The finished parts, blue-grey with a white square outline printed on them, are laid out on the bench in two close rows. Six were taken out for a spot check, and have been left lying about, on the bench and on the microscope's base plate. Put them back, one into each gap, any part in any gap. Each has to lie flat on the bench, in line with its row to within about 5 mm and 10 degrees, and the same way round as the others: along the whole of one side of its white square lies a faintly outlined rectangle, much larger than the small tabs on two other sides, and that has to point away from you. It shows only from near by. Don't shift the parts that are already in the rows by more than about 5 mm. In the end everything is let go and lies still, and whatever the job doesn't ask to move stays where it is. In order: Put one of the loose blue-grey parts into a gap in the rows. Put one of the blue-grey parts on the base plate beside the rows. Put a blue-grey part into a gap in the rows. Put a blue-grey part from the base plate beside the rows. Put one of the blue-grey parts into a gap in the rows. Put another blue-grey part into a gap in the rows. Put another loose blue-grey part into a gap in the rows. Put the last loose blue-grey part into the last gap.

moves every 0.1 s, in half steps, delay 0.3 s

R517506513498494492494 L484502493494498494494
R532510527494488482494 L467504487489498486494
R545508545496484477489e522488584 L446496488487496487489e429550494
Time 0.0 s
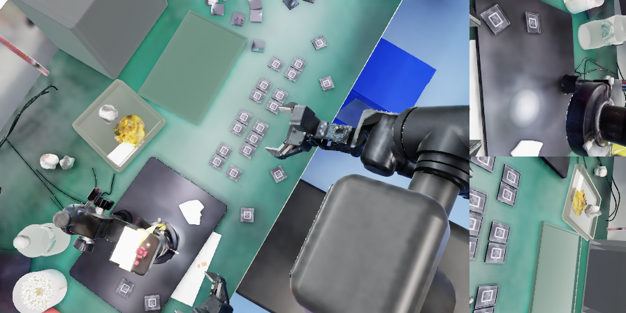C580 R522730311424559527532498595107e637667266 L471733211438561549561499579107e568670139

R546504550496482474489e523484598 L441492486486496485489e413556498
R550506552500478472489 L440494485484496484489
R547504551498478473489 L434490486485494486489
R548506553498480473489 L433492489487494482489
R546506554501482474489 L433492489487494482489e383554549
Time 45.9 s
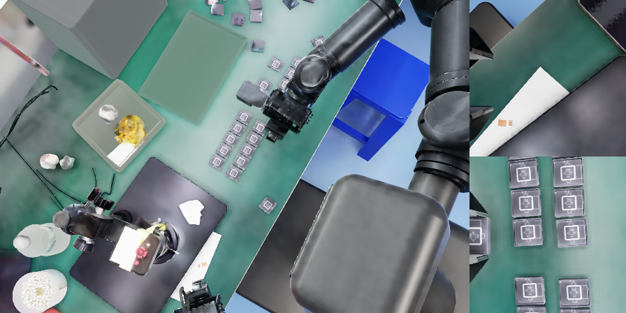C580 R530742312500600500559500581038e591642351 L482733204500600500467500594052e471639130

R496498544501540502500
R500500542500538500500
R498500543500540500500
R495500543501540502500
R497500541500538500500
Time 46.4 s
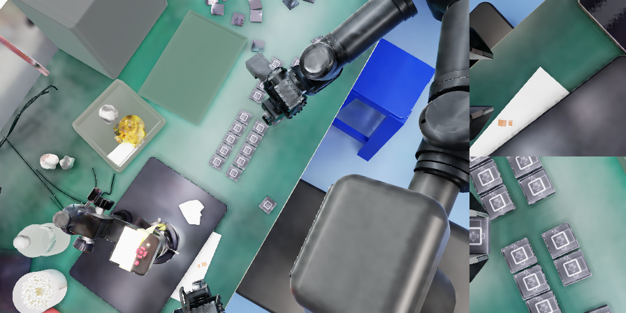C580 R529742324500600500584500555038e595639351 L482733204500600500467500594052e471639130

R500500542500538500500
R496500544501540502500
R498500543500540500500
R497500541500538500500
R495500543501538502500
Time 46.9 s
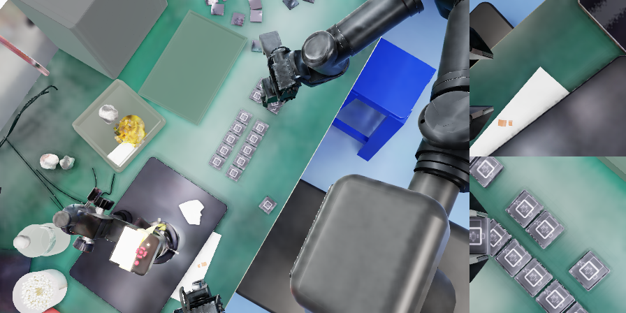C580 R528742336500600500599500517038e597637351 L482733204500600500467500594052e471639130

R495500543501540502500
R496500544500540500500
R495506543500538500500
R493512539501536502500
R496510521500522500500
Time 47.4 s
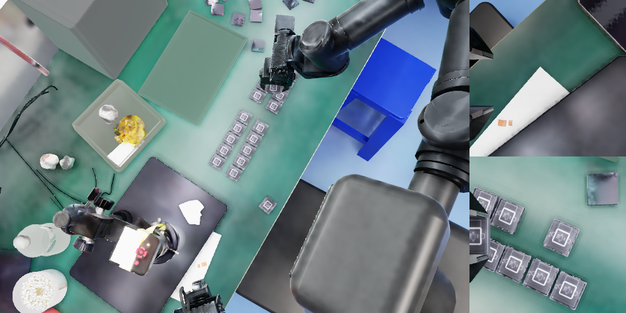C580 R528742346500600500599500484038e597637351 L482733204500600500467500594052e471639130

R496510516500514500500
R494514517500516500500
R495514519500516500500
R497510514498512501500
R496506509501508502500
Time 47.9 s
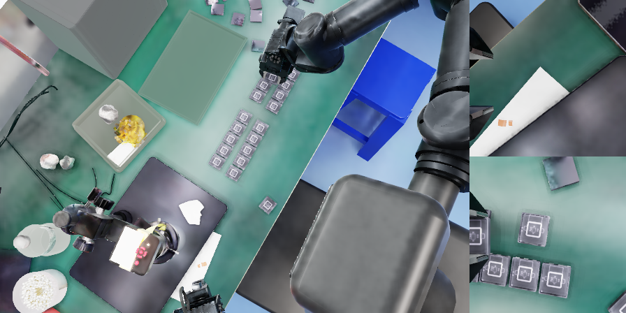C580 R528745355500600500591500459038e595638351 L482733204500600500467500594052e471639130

R497508507501506502500
R496510505498506501500e503520493
R497510507e505522492
R501514502497506499500
R502512499
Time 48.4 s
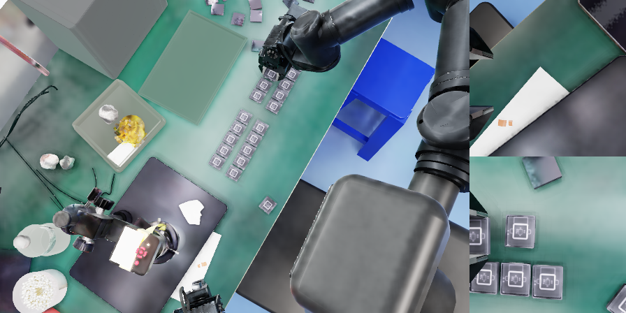C580 R527747358500600500588501452038e594640351 L482733204500600500467500594052e471639130

R497504499
hold
hold
hold
hold
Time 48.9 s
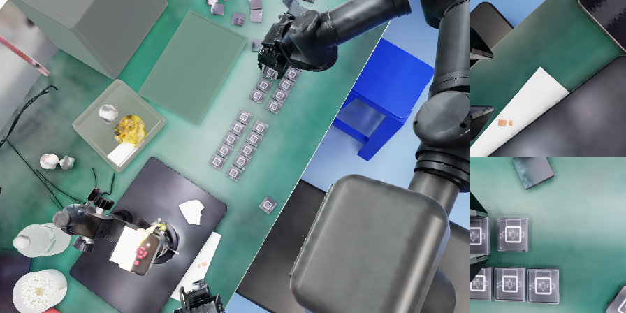C580 R527749359500600500586500449038e594643350 L482733204500600500467500594052e471639130

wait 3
R500506500
R500512500
R500514500
R502514499
R502516499e507522491
R502512499e508522490
R506512494
R505510497
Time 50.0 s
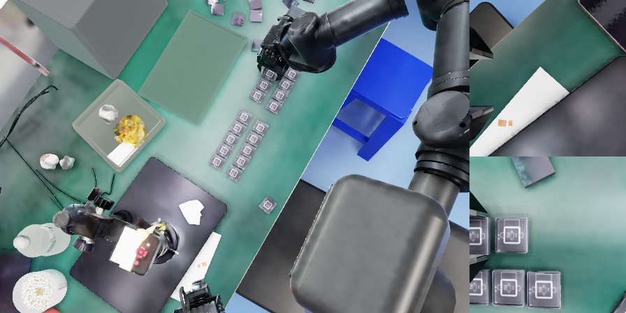C580 R526751360499600500586501449038e594645349 L482733204500600500467500594052e471639130

R501504502
hold
hold
hold
R502502499502500499514
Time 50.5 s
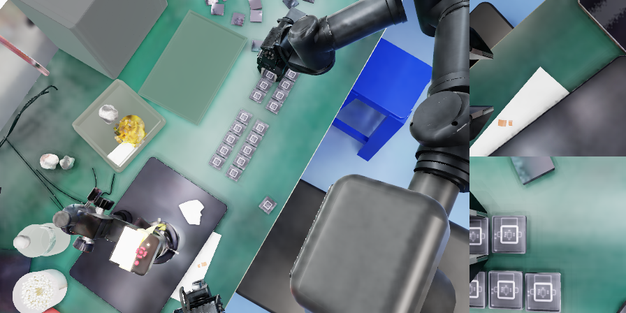C580 R527753359500600499586500449038e594647348 L482733204500600500467500594052e471639130

R500502500502500499514
R501500497500500500511
hold
hold
hold
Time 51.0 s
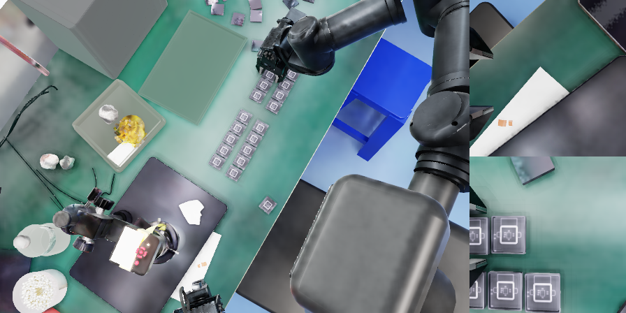C580 R527753359500600500586500449050e594647348 L482733204500600500467500594052e471639130

hold
R501486502
R501472502
R511460510500488500500
R518454519501478502500
R538458533500470500500
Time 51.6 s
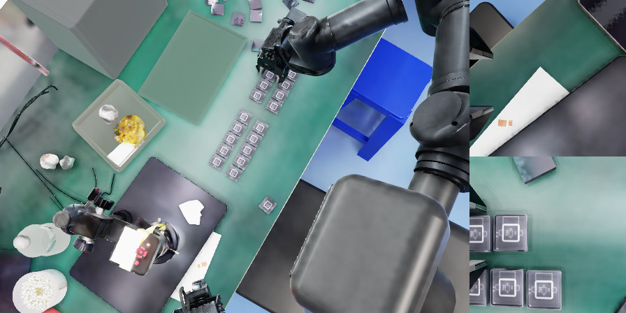C580 R528751358500600500586500449051e596645349 L482733204500600500467500594052e471639130

R551466539500464500500
R537482531502480499500
R539494530503480498500
R546500531500468500500
R562500545502466499500
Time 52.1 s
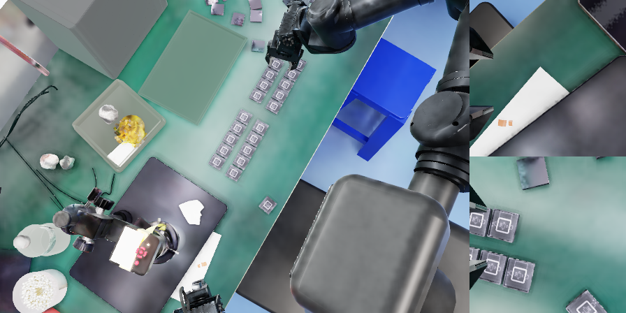C580 R536742365500600500596500471051e602635350 L482733204500600500467500594052e471639130

R564500546502464499500
R562500542501464497500
R562500545501466497500
R558504542502466499500
R553506538502468499500
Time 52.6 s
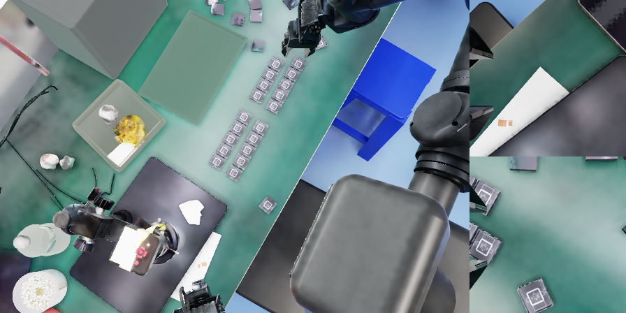C580 R548742373499600500600501505051e606630349 L482733204500600500467500594052e471639130

R536504525499480498500
R524510521500486500500
R516514516500484500500
R517514513500486500500
R512512512500490500500
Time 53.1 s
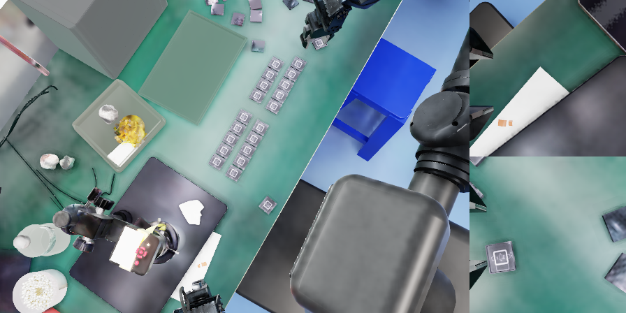C580 R560744381500600500596500529051e606630349 L482733204500600500467500594052e471639130

R512510509500492500500
R505506504
R507506503500496500500
R507510503500494500500
R507510503499494498500
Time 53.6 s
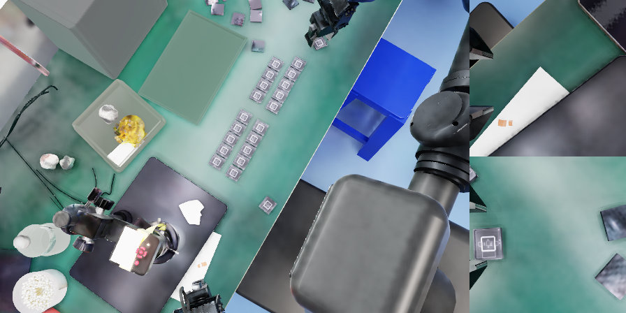C580 R564746384500600500593500537051e605632350 L482733204500600500467500594052e471639130

R507510503497494499500
R502506503
hold
hold
hold
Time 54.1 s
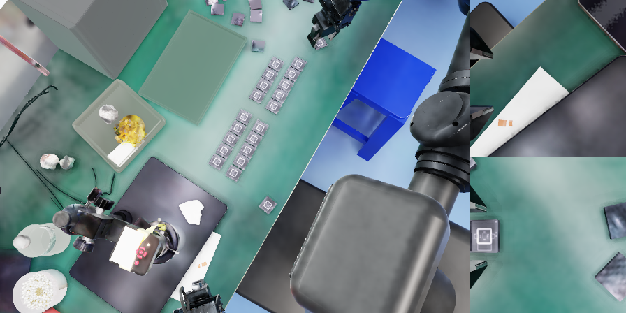C580 R566748385500600500591500542051e604633350 L482733204500600500467500594052e471639130

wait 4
R500508500
R500514500
R499514498
R500512500
R502514499
R503510501
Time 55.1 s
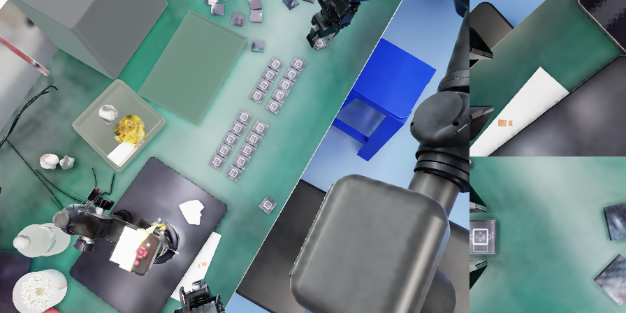C580 R565750385500600499591500542052e603634350 L482733204500600500467500594052e471639130

R503508498
R503508501
R502508499
R502504499
hold
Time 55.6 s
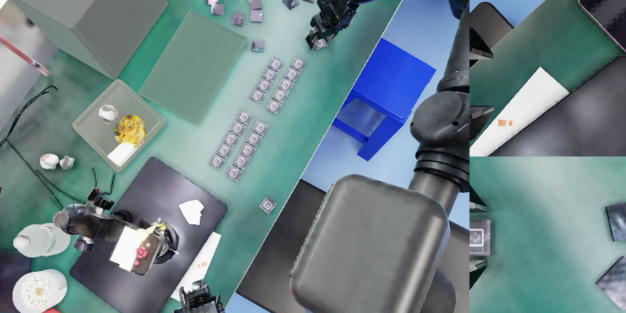C580 R565752385500600499591501542052e602636350 L482733204500600500467500594052e471639130

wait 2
R503502501502500499494
R503500501502500499494
R502500499500500500489
R501498502500500500489
R501500502500500500489
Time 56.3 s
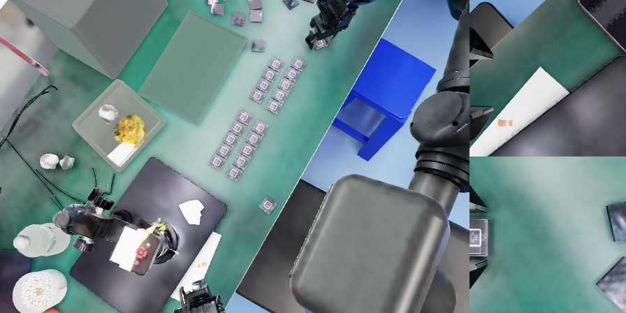C580 R565753385500600500591500542049e602636350 L482733204500600500467500594052e471639130

R500500500500500500489
R500500500500500500489
R500500500500500500494
R500500500500500500494
R500486500500492500494
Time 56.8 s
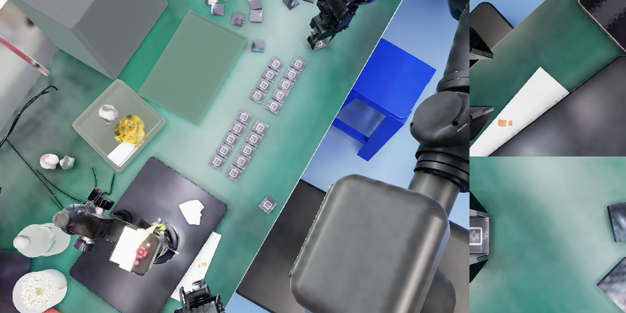C580 R565753385500600500591500542038e602636350 L482733204500600500467500594052e471639130

R500472500500482500504
R489458490501472502500
R476454479501466502500
R469460467499464503500
R465466465499464503500
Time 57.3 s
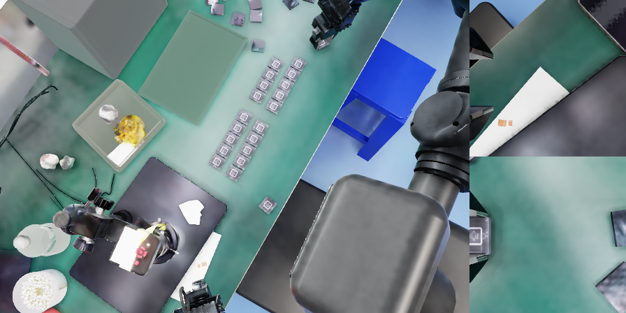C580 R566749384501600500585499553038e603634350 L482733204500600500467500594052e471639130

R466480462499462503500
R463490461499462503500
R467496459498464501500
R464498459498464501500
R463498457499462503500
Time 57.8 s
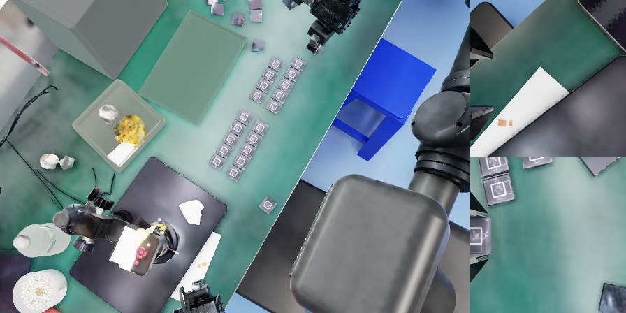C580 R561743376501600501565499576038e605629350 L482733204500600500467500594052e471639130

R463498457498462504500
R466498458497462502500
R466498458498464501500
R463496457499464503500
R464496456498462501500
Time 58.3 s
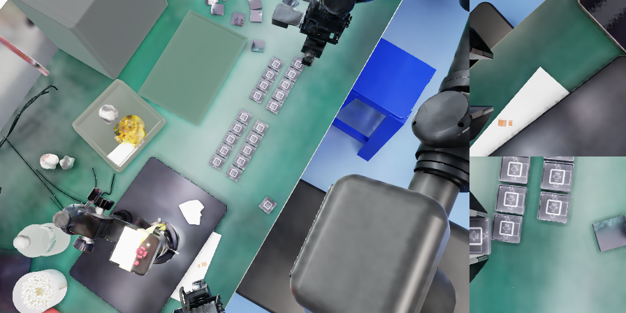C580 R554743367501600501535499594038e604630350 L482733204500600500467500594052e471639130

R466498455498462501500
R463498454497462502500
R468500454498462501500
R467498457498464501500
R468498454498464501500
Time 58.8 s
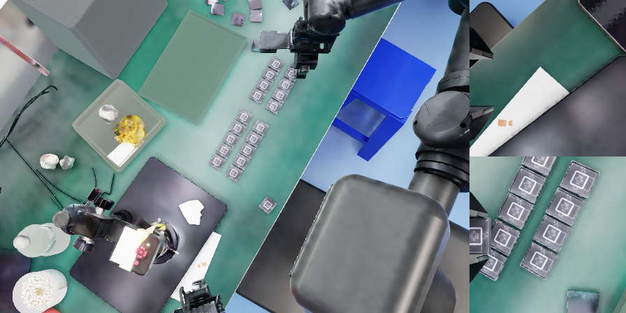C580 R546742356501600501498499600038e600634351 L482733204500600500467500594052e471639130

R467498457498462501500
R468500454498462501500
R469500456498462501500
R470498453497462499500e474504504
R471498455498464501500e473502505
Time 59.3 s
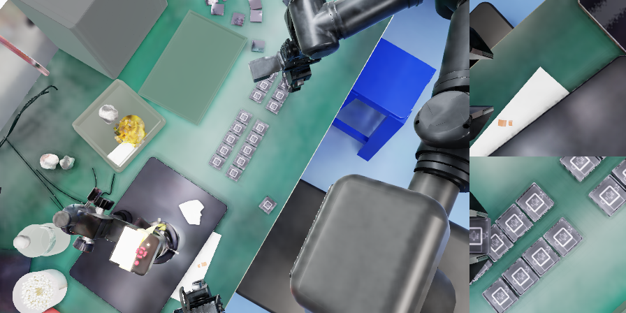C580 R539742347500600501465499594038e596637351 L482733204500600500467500594052e471639130

R465496460499462503500
R467496459498462501500
R469504456498462501500
R470510457498464501500
R484508470497478499500
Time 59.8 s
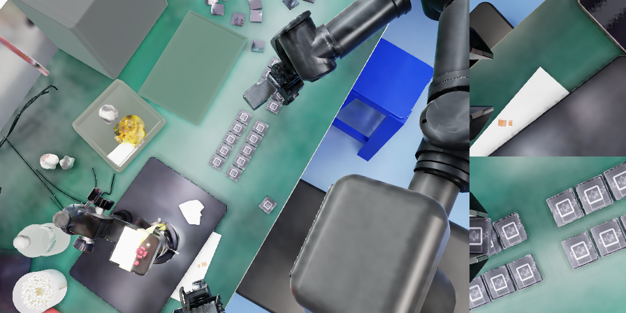C580 R532743337501600501435500576038e591639352 L482733204500600500467500594052e471639130

R486508476498484501500
R483512480500484500500
R486512476500484500500
R487510482498486501500
R492508486497490499500
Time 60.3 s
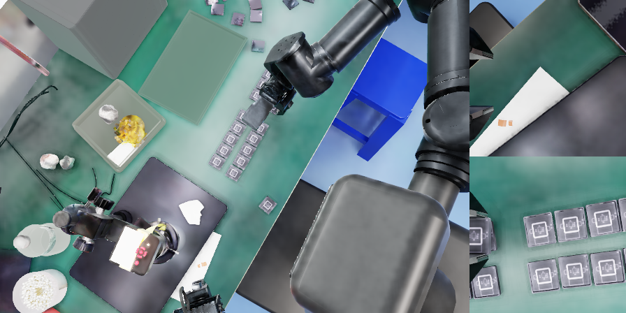C580 R528745330501600501420500561038e586641352 L482733204500600500467500594052e471639130

R492506491500494500500
R489506490500494500500
R489508490500494500500
R491508489500494500500
R492506491
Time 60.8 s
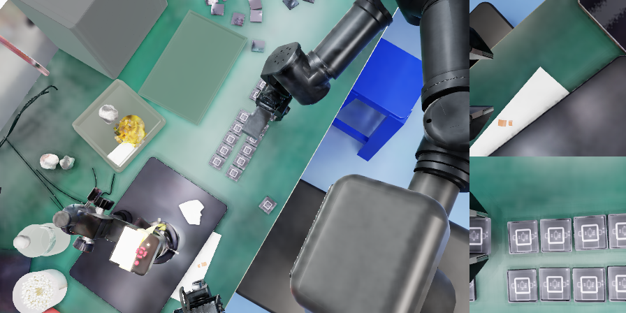C580 R526748327501600500416500554038e583643351 L482733204500600500467500594052e471639130

R495502496
hold
hold
hold
R497506499
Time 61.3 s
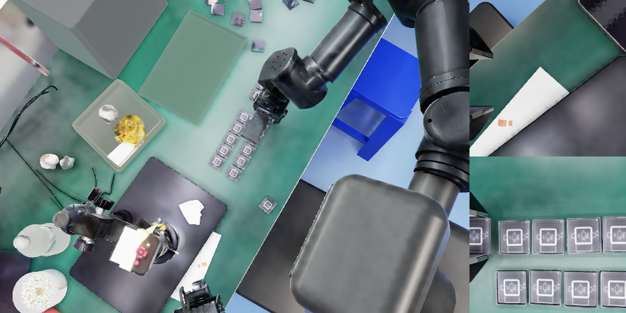C580 R525749326501600501414500551038e581645351 L482733204500600500467500594052e471639130

R497510499
R499510498
R501512497
R501514497
R501512497
R501508497
R501508497
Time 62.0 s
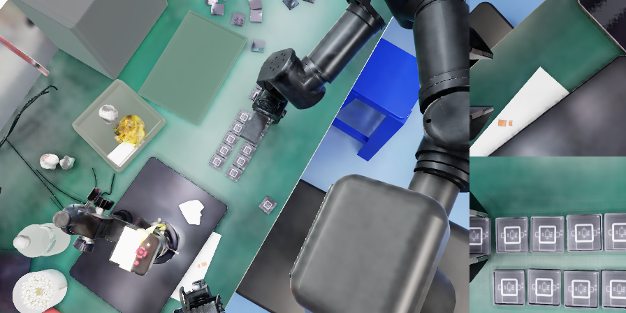C580 R524751326500600501414500551038e580645351 L482733204500600500467500594052e471639130

R501506497
R501504497
hold
hold
R501500497498500501514
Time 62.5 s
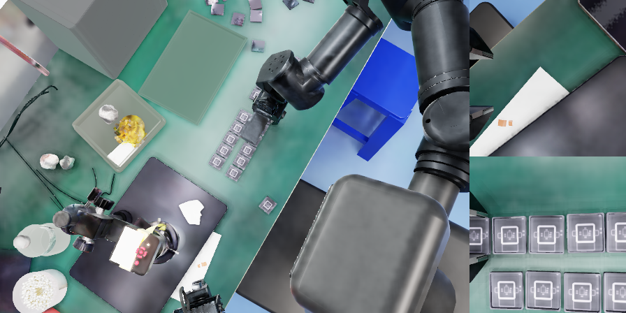C580 R524753326500600501414500551038e580646350 L482733204500600500467500594052e471639130

R501500497498500501514
R503500501500500500511
hold
hold
hold
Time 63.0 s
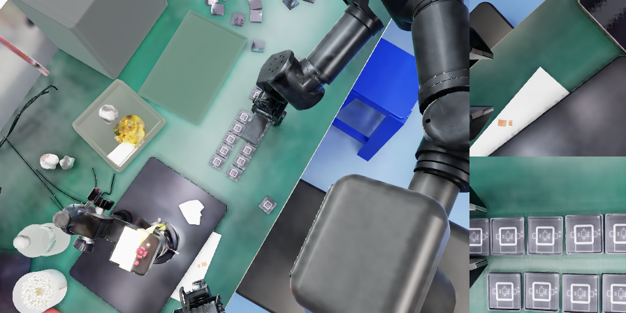C580 R524753326500600500414500551051e580646350 L482733204500600500467500594052e471639130

hold
R500486500
R500472500
R497460488500490500500
R495456475501478502500
R497462453500468500500
R500468442500464500500
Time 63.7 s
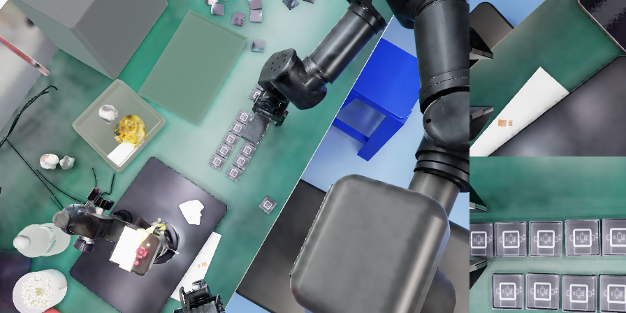C580 R525749325500600500413500550051e581645351 L482733204500600500467500594052e471639130

R498482434500462500500
R498494434500460500500
R500500433499460498500
R500500433499460498500
R500498433500460500500
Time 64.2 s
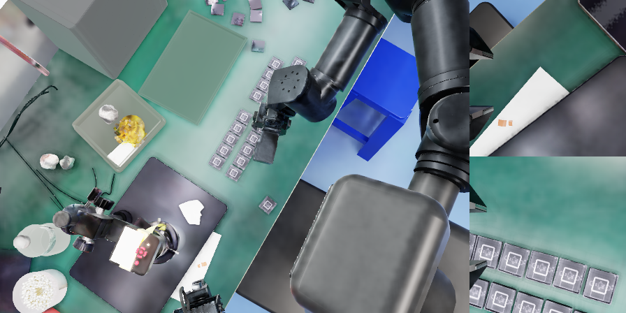C580 R524742313500600501403499522051e577642352 L482733204500600500467500594052e471639130

R500498433499460498500
R500500433499460498500
R498500434500460500500
R502500433500460500500
R501498434500460500500
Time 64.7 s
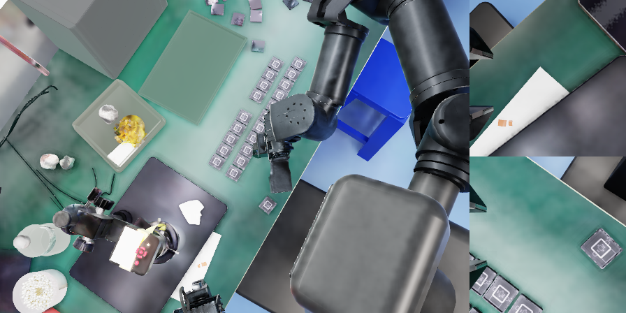C580 R524742296500600500401500487051e564644349 L482733204500600500467500594052e471639130

R501498434500460500500e422494470
R498498434500460500500e420494464
R496502435500458500500
R497508444502462499500
R498506466502476499500
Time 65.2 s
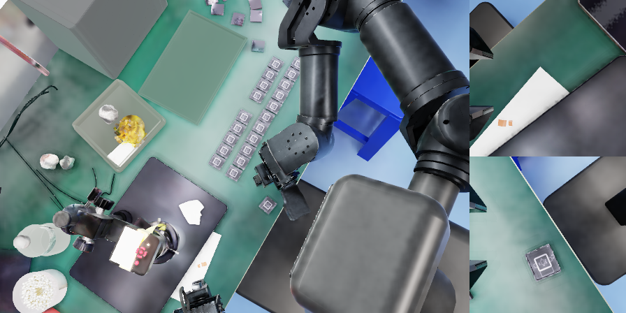C580 R524742277500600500413500450051e547644343 L482733204500600500467500594052e471639130

R498510473500484500500
R499516475501484502500
R501516474502484499500
R503514477501488497500
R500510484500490500500
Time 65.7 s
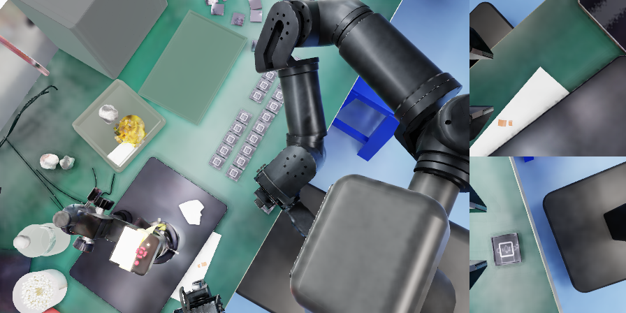C580 R523744268499600500425499433051e536645336 L482733204500600500467500594052e471639130

R500506488500494500500
R501508490500494500500
R501510490500494500500
R501510490502494499500
R501510490502494499500
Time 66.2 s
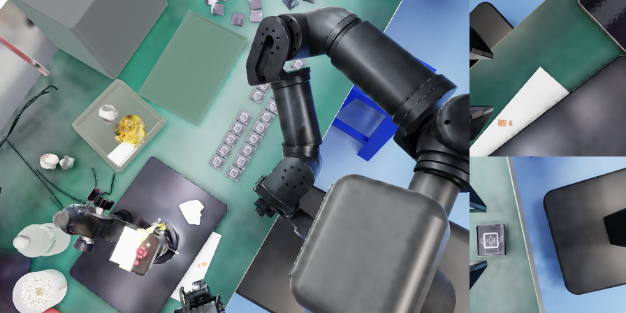C580 R523747263500600500432500427051e532647332 L482733204500600500467500594052e471639130

R500506493
R501504497
hold
hold
hold
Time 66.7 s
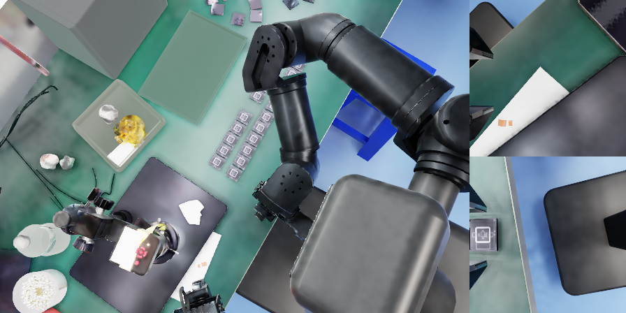C580 R523748261500600500434500425051e530648329 L482733204500600500467500594052e471639130

R502506499
R501512502
R501514502
R500514500
R502514499
R502508499
R500506500
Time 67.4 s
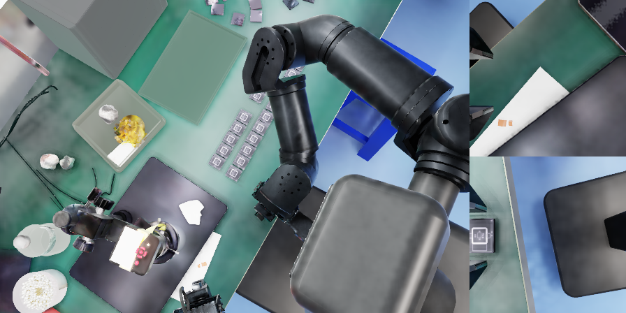C580 R523751261500600501434501424051e530649329 L482733204500600500467500594052e471639130

R499508498
R499506498e509510504
Re509508504
hold
hold
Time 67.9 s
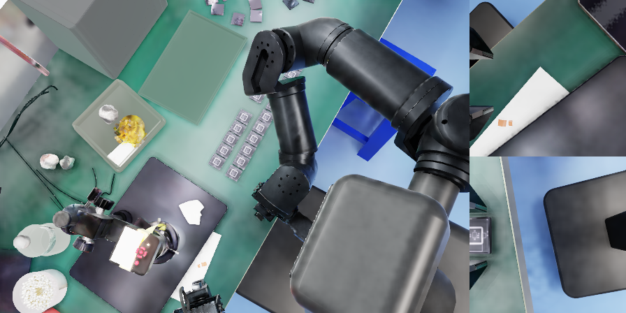C580 R523753261500600501435500424051e530650328 L482733204500600500467500594052e471639130

hold
R499500503500500500494
R499500503500500500494
R500500500500500500489
R500500500500500500489
R500500500500500500489
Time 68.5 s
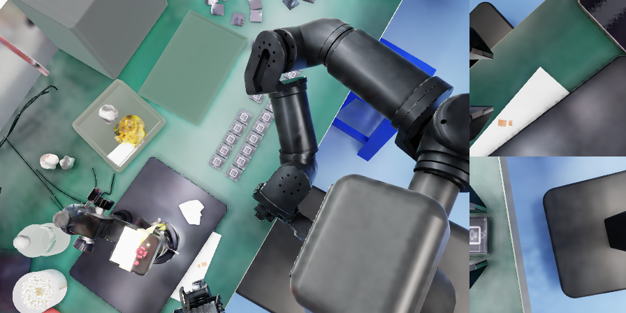C580 R524753261500600500435500424047e531651329 L482733204500600500467500594052e471639130

R500500500500500500489
R500500500500500500489
R500500500500500500494
R500500500500500500494
R500486500500508500494
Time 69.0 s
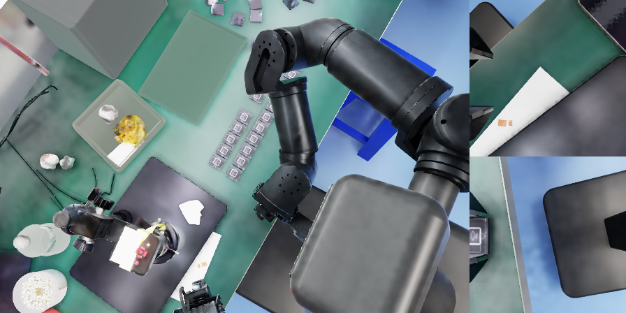C580 R524753261500600500435500424038e531651329 L482733204500600500467500594052e471639130

R500472500500518500504
R500460512498528501500
R498456524498536501500
R495464547499538498500
R493472558499536498500
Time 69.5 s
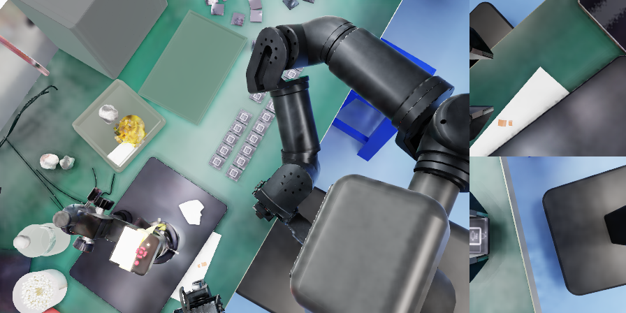C580 R523748262499600500426500432038e534651331 L482733204500600500467500594052e471639130

R493482546500524500500
R489490548499524503500
R488496563500530500500
R492498556500526500500
R491500555501526502500
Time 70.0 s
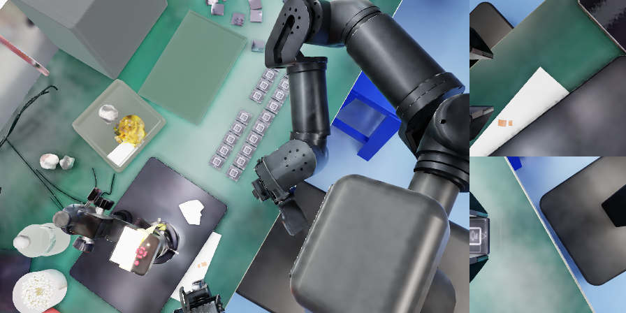C580 R522742273500600500412500453038e544648340 L482733204500600500467500594052e471639130

R491500563500530500500
R491500555500526500500
R489498556500526500500
R490498562498530501500
R489500556501524502500
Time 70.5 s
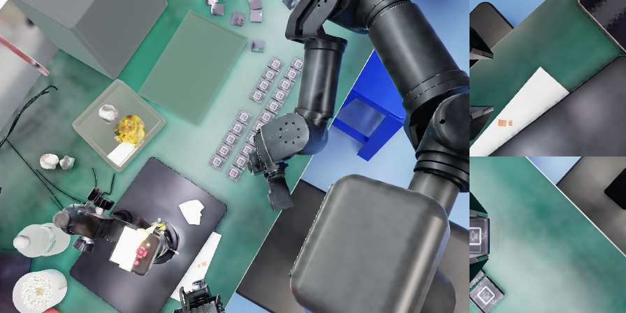C580 R520742288500600501403500477038e556646346 L482733204500600500467500594052e471639130

R492500556500524500500
R489500564500530500500
R490498557501526502500
R491498555500526500500
R489500564500530500500
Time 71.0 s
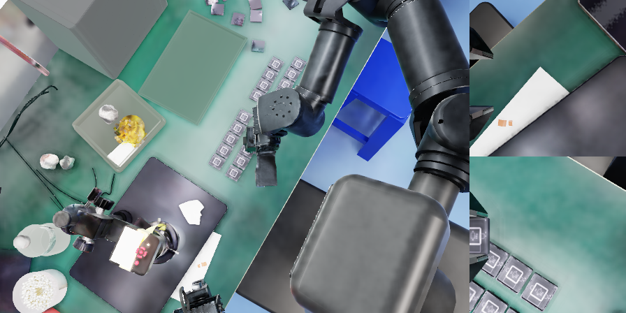C580 R517742303500600500400500500038e566644350 L482733204500600500467500594052e471639130

R487498557501524502500
R491502555500524500500
R490506557500528500500
R490506557501526502500
R495510543500520500500
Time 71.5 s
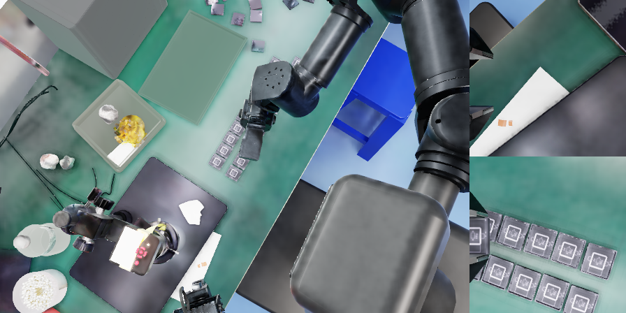C580 R515742319501600500403501525038e573642351 L482733204500600500467500594052e471639130

R496516533500518500500
R495516524500514500500
R497512518500512500500
R497508514500510500500
R498506508e494496501
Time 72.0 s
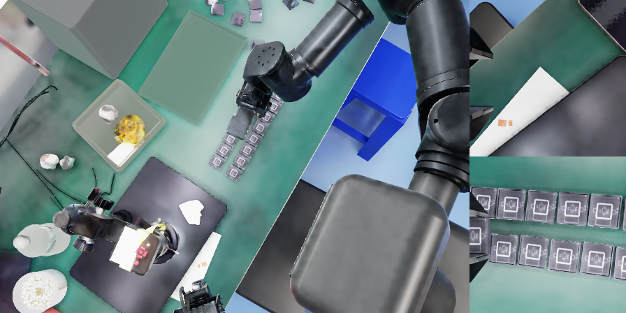C580 R513745330500600500410500543038e575643351 L482733204500600500467500594052e471639130

R497506507500504500500
R493506509500504500500
R495506508498504501500
R494508506498504501500
R498506504
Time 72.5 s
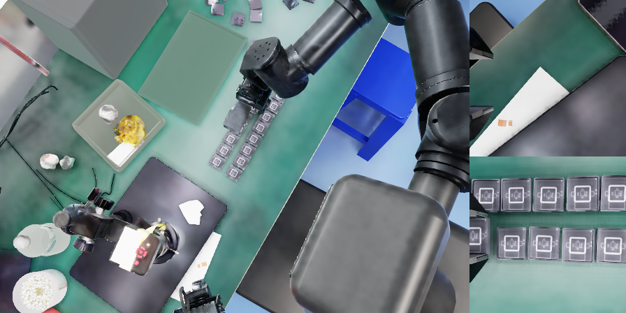C580 R513747333501600501413500549038e574643351 L482733204500600500467500594052e471639130

hold
hold
hold
hold
hold
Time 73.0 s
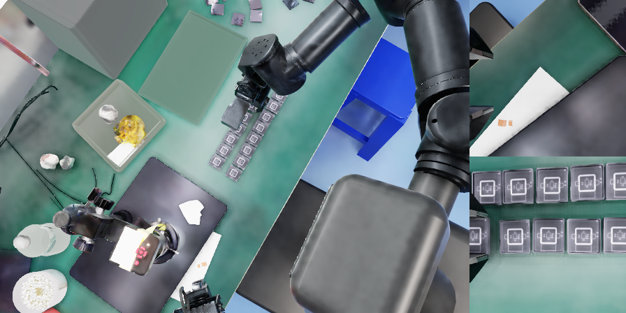C580 R512749334500600500414500551038e574644351 L482733204500600500467500594052e471639130

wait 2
R499508498
R499512498
R501512497
R500512500
R500514500
R501510502
R502508499
R500508500
